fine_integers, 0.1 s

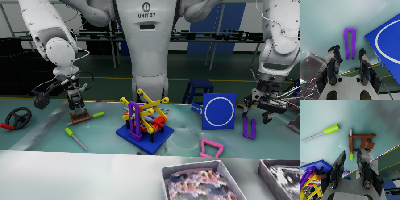R 341 -283 62, -5 -3 -100, -83 -56 5, 34. L 390 426 62, 14 -9 -99, -54 -84 0, 55. Camera 844 18 394, -87 0 -49, 0 100 0
34071,-28335,6163,27333,-14469,-390,3399,38992,42643,6183,29634,-8655,2412,5481

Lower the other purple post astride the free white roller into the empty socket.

34075,-28332,6176,27320,-14471,-399,3336,39259,42645,6241,29654,-8669,2489,5534
